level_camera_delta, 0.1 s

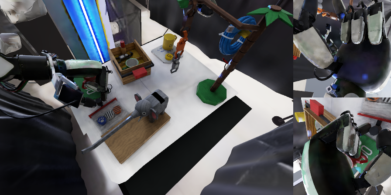R -151 379 219, 15 94 -29, -79 -6 -62, 17, tips 15 93 76, 16 49 80, 15 73 13, 34 72 4, 50 73 -9. L 186 185 408, -9 74 -67, -24 -66 -71, 32, tips 35 -104 68, 35 -45 70, 19 -73 9, 32 -72 -5, 47 -70 -19. Camera 402, 2 85 52, 100 -2 0

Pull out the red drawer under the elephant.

R497500502501500501483t500500500 L500500500500500500504t500501500i500499500
